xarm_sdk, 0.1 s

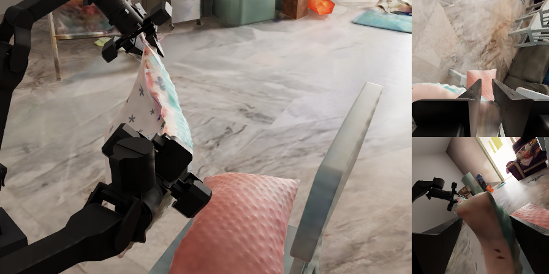R 243 -110 277, 77 64 0, 50 -61 -61, 66. L 460 248 294, 53 -30 -79, 59 -54 60, 14. Camera -260 -861 791, 54 69 -47, 79 -61 0
right.set_servo_cartesian([242.6, -109.9, 276.9, -90.5, -52.6, -50.0])
right.set_gripper_position(651)
left.set_servo_cartesian([459.8, 248.5, 294.3, 143.0, -6.1, 51.9])
left.set_gripper_position(141)

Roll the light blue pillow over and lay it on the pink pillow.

right.set_servo_cartesian([245.3, -108.8, 275.6, -94.2, -42.7, -47.0])
right.set_gripper_position(586)
left.set_servo_cartesian([459.7, 244.4, 286.1, 143.7, -4.3, 51.1])
left.set_gripper_position(107)
